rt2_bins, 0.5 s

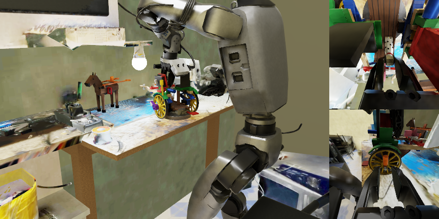R 193 -80 69, 27 95 -14, 96 -27 -2, 20. L 269 34 105, 20 -7 -98, 28 96 -1, 18. Camera -363 749 302, 64 -71 -29, -74 -67 0

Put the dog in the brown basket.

0 128 128 128 128 128 128 190 126 128 128 128 128 128 255
